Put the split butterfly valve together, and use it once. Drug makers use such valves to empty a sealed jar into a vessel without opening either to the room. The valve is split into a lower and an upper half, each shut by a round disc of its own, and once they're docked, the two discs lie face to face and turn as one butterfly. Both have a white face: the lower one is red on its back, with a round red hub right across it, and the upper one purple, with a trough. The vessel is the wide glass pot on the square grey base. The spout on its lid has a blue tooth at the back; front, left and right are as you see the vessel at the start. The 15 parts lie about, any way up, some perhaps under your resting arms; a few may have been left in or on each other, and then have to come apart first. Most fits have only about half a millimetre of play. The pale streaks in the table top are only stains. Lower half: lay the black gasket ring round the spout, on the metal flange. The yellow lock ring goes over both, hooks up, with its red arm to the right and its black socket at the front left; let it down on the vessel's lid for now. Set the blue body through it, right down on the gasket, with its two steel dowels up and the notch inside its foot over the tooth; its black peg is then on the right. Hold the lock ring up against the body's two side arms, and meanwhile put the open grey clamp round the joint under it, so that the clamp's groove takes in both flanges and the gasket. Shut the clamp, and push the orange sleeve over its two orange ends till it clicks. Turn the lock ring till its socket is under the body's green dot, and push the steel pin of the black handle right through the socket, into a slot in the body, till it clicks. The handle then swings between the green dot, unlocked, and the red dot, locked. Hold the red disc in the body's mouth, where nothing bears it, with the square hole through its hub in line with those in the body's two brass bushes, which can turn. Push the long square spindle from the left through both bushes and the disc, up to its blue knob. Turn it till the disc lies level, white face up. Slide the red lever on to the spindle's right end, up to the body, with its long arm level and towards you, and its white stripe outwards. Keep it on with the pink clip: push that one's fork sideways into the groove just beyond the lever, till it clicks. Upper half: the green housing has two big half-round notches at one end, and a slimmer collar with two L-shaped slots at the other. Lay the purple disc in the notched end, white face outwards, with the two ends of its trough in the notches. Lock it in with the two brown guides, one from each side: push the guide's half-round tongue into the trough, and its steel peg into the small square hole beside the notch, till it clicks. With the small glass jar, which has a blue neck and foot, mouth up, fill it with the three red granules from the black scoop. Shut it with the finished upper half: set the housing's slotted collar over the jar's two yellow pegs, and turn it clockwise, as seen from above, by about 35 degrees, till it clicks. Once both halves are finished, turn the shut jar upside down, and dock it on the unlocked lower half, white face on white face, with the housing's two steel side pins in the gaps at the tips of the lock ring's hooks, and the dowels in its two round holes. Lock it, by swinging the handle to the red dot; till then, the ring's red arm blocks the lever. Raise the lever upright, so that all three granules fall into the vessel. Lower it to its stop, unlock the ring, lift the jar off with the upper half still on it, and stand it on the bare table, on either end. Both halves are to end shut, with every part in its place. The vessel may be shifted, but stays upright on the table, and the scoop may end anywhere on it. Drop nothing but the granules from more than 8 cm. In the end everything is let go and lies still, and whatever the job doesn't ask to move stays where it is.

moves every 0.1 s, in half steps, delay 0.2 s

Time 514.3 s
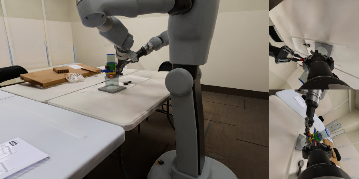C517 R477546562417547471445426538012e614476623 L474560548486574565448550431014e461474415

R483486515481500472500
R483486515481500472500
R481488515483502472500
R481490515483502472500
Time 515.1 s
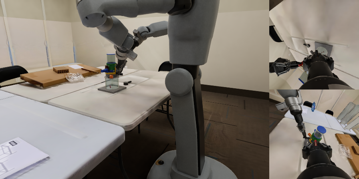C517 R473541565443567453421470553012e600472625 L474560548486574565448550431014e461474415

R485498513489502484500
R485500513489502484500
R488500512488500479500
R488500512488500479500
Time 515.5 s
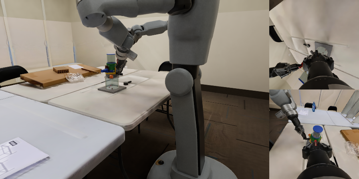C517 R470540567453570446418489556012e591471624 L474560548486574565448550431014e461474415

R488500512489502482500
R492502509494502491500
R495502507
hold
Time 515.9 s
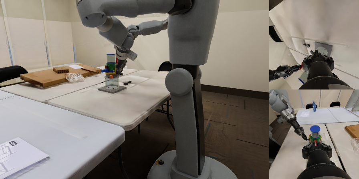C517 R468540568463570440417504556012e584471624 L474560548486574565448550431014e461474415

hold
hold
hold
hold
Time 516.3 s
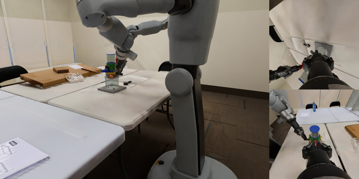C517 R468540568463570439417505556012e583471623 L474560548486574565448550431014e461474415

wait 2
R507502497510500512500
R512502492519500526500
R519502487522500531500
R521504486521500531500
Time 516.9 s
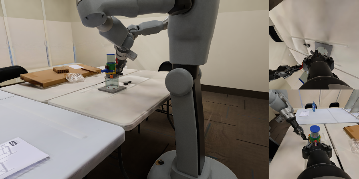C517 R468540568458571443417497556012e586471624 L474560548486574565448550431014e461474415

R521506486521500531500
R521508486521500531500
R521510486521500531500
R523510486521500531500
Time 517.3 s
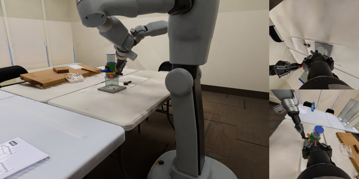C517 R471540566442567454422469554012e599472625 L474560548486574565448550431014e461474415

R521514488521500529500
R521514488521500529500
R520516490521500529500
R518518489519500528500
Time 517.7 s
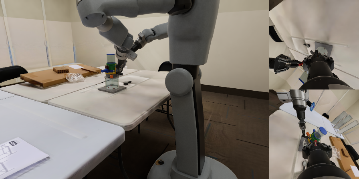C517 R473542564427558464432443546013e608473624 L474560548486574565448550431014e461474415

R518520491519502528500
R516520491519502528500
R516522493519500528500
R513522494521500529500
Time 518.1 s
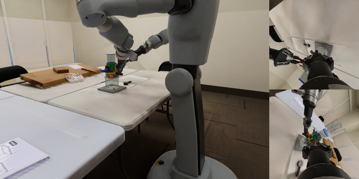C517 R475545563415545472447423536013e614476623 L474560548486574565448550431014e461474415

R513524496521502529500
R511524496519502528500
R509526498519500528500
R507524497521500529500
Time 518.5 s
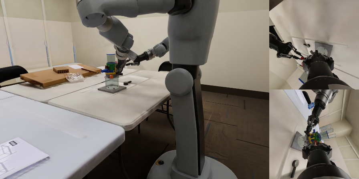C517 R477548562407528478467408522013e614481622 L474560548486574565448550431014e461474415

R504524499519502528500
R502524498517502526500
R500518500513500517500
R500516500511500514500
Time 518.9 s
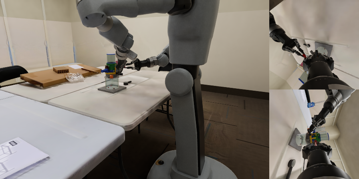C517 R478551561402510481488401509012e611488620 L474560548486574565448550431014e461474415

R500512502513500519500
R500510502508500514500
R498510502508502512500
R498510502511502514500
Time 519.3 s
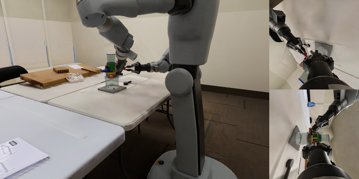C517 R478554561402500481500400500012e608494618 L474560548486574565448550431014e461474415

R498508502508500510500
R498504502
hold
hold
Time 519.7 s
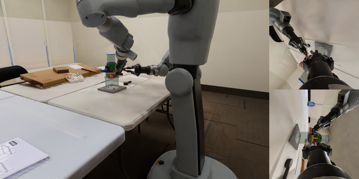C517 R478556561402493481508400494012e605498617 L474560548486574565448550431014e461474415

hold
hold
L496500497500510500500
L493500493500518500500
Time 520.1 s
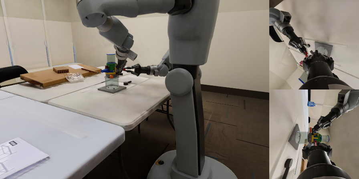C517 R478556561402493481508401494012e605498617 L474560548486574565448550431014e461474415

L490500490500516500500
L489500492500514502500
L489500494500514502500
L489500494500512500500
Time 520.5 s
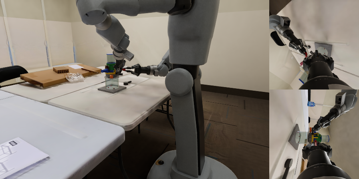C517 R478556561402493481508401494012e605498617 L474560546493574566441550437014e462472412

L491500494500510500500
L489500494500512500500
L489500494500512500500
L489500494500512500500
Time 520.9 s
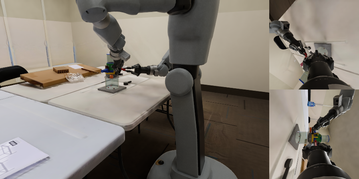C517 R478556561402493481508401494012e605498617 L473560545499575567435550443014e463470409

L489500494500512502500
L491500496500508502500
L490500498500508500500
L489498496500510500500
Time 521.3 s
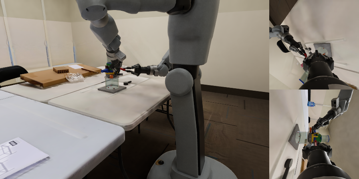C517 R478556561402493481508401494012e605498617 L472560544505575566430550449014e463469408

L487500495500512500500
L487500495502512500500
L488500498502508502500
L492500498
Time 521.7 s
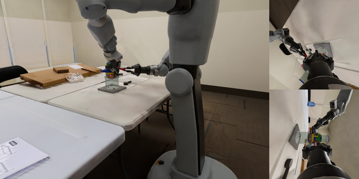C517 R478556561402493481508401494012e605498617 L471560543511575566426550455014e463468408

L496498499
L496498501
L496500501
L496500501
L496498501
L496498501
L496498501
L496498501
L496500501
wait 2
R500500500500500500520 L498498502500498500520
R500500500500500500520 L498498502500498500520
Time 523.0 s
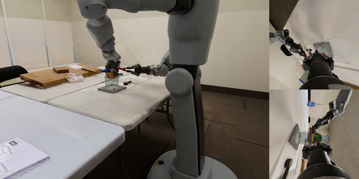C517 R478556561402493481508401494012e605498617 L470560543512575566425550457014e463468408

R500498500500500500514 L500498502500500500515
hold
R502496498
R503494496
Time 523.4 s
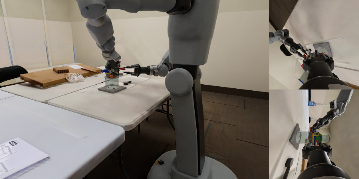C517 R478556562402494481507400494031e605498617 L470560543511575565425550456033e463467407

R501494496
R500494498
R502494498
R502494498
R500494498
R500494498
R502494498
R502494498
R500494498
R500494498
R502494498
R502494498
R500494498
R500494498
R502494498
R502494498
R500494498
R500494498
R502494498
R502494498
R500494498
R500494498
R502494498
R502494498
R500494498
R500494498
R508496500 L498492491
R516496501 L497482483
R520496500 L496476481
R521496498 L499480484
R523496498 L498478487
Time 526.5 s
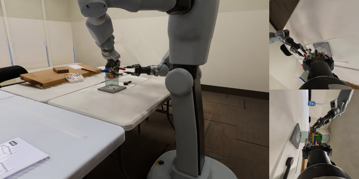C517 R479556563402494482507400494031e606497617 L469558541511575565425550456033e464466405

R527498499 L498474489498498502500
R531498500 L496470491495496503500
R531498500 L498470491
R530498502 L498472491496498501500
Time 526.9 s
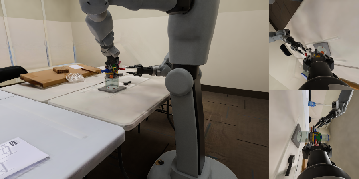C517 R483557563402494482507400494031e609496617 L469553538510576564425549455033e466464402

R531498500 L494474489496496501500
R521496498 L497482493
R509496496e515504497 L498482500495498503540e495478507
R503494494e511506496 L499478506491496502540e488472520
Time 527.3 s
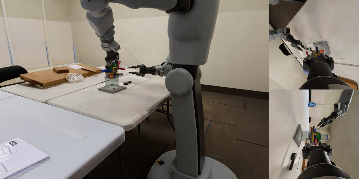C517 R488557565402494482507400494031e612495617 L468548536509577563426547452033e466462401

R502494498 L498472512493496505537
R503494496 L497476507491494504518
R503494496 L498474508491494504507
R503494496 L498468512493496505500
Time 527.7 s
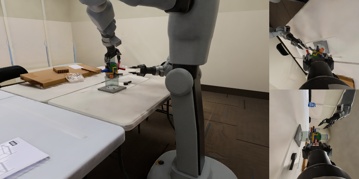C517 R489557564402494482507400494031e614495617 L468544537506581558427543447076e465458404

R503496496 L496476509493496503500
R503496496 L496476511493496503500
R503494496 L493476513493494503500
R503494496 L491472515493494505500e490466531
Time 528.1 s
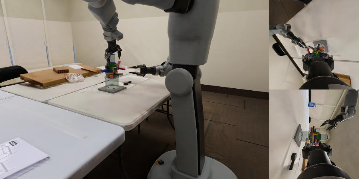C517 R489557564402494482507400494031e614495617 L468539539502584554428539443080e463454408

R503494496 L491474515493494505500e492464533
R503494496 L491476513493494505500
R503494496 L491478513491494504500
R500496498 L491476515491494504500
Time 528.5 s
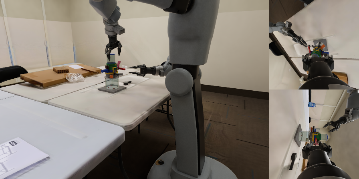C517 R489557564402494481507400494031e614495617 L467533542498587549429534438080e461449415

Re509506496 L492482511
Re509508496 L490486510495496503500
L491484513493494503500
L490476520493494505500
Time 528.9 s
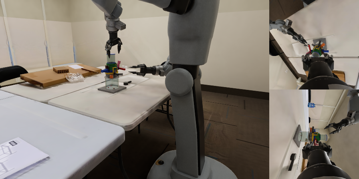C517 R489556564402493481508400494031e614495617 L466529544495589545430529434080e459444421

L488476518491494504500
L490478518491494504500
L489480516493494505500
L491484513495494503500
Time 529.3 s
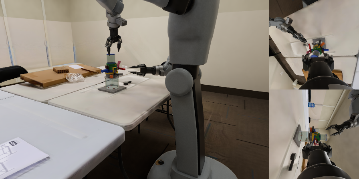C517 R489556564402493481508400494031e615496616 L466525548492592539432523430080e459440429

L491488513493494503500
L491490515491494504500
L491490517493492505500
L489492512493492503500
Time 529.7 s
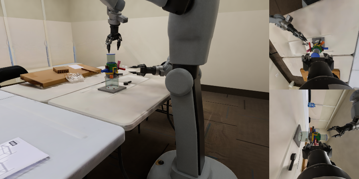C517 R489556564402493481508400494031e615496616 L465523550489594533434518427080e459436436

L492494511493494503500
L492494511493496503500e506480530
L492494509493496503500e507478528
L489496504495496503500
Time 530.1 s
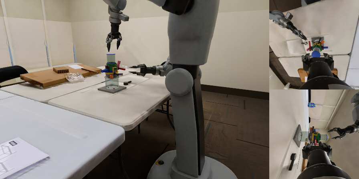C517 R489556564402493481508400494031e615496616 L464521553486595528437513424080e459433443

L493504503495494503500
Re509506496 L494508501493494503500
Re509506496 L495510503493496503500
L493510503493494503500
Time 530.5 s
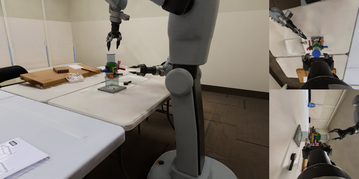C517 R489556564402493481508400494031e615496616 L464521554483596524439509422080e460430448

L496512501493494503500e509482528
L496512501493494503500e511480527
L491508502493494503500
L491508502493496503500
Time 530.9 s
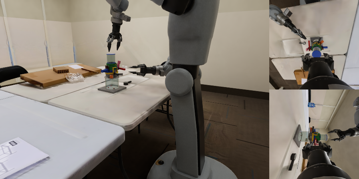C517 R489556564402493481508400494031e616496616 L464523555481596520441505420080e461429453

L492508500493496503500
L496508499496496501500e510482520
L496506499e510484512
L492500498
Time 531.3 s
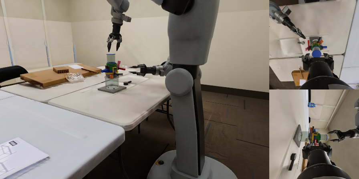C517 R489556564402493481508400494031e616496616 L463524556480597515443501418080e463427458

L496502497
L498502498
L496502497
L498502498
hold
L498502498
L498502498
L498502498
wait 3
L496512501
L493524503
L491532504
